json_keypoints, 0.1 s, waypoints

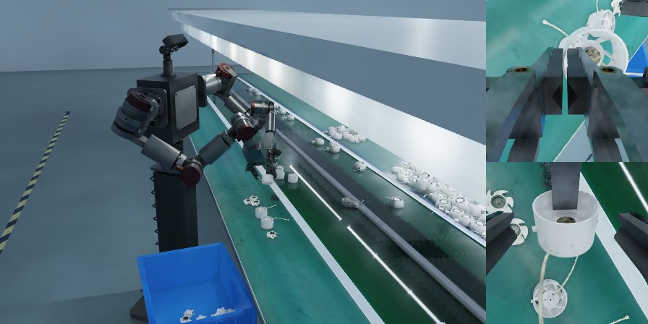R 429 -37 152, 19 50 -85, 98 1 22, 73. L 430 0 139, 17 -62 -76, -3 -78 63, 3. Camera 934 -1742 871, -32 88 -34, 94 34 0
{"right": {"points": [406.8, -97.2, 253.5, 383.9, -37.5, 141.8, 474.4, -36.9, 162.2]}, "left": {"points": [409.5, 75.1, 230.5, 429.4, -8.8, 146.2, 430.2, 9.0, 131.8]}}

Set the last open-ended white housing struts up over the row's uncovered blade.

{"right": {"points": [406.0, -116.4, 253.5, 380.3, -45.0, 149.4, 472.3, -44.5, 169.5]}, "left": {"points": [406.9, 73.6, 232.6, 427.9, -9.1, 147.6, 425.9, 6.4, 134.5]}}
